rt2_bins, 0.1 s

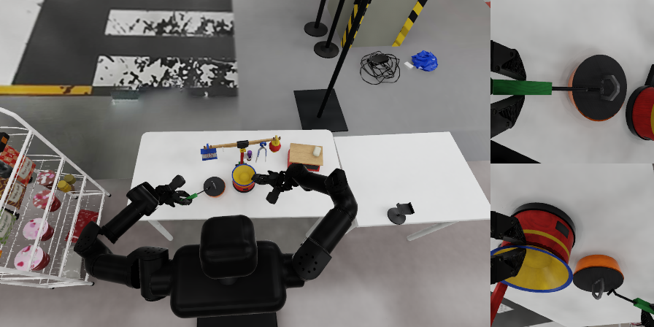R 520 -132 99, 35 65 -68, 34 58 74, 3. L 436 231 77, 27 -45 -85, -87 -50 -1, 18. Camera -103 -36 1395, 49 -3 -87, -5 -100 1

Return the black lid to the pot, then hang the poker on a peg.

0 128 128 128 128 128 128 125 128 128 128 128 128 128 255
